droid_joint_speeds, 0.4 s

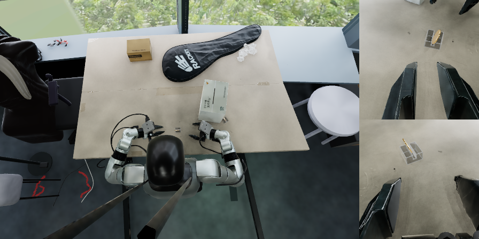R joints 5 -42 0 -18 21 13 57, 218 -112 33, 35 84 -41, 92 -40 -3, 58. L joints -11 44 -9 -25 -21 31 -55, 227 48 47, 21 -88 -43, -97 -25 3, 21. Camera -41 -41 994, 32 -1 -95, -6 -100 -1

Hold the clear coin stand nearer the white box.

[-0.15, -0.05, 0.10, -0.02, -0.03, 0.07, 0.06, 0.29, -0.35, 0.01, -0.22, 0.12, 0.06, 0.03, -0.17, 0.75]
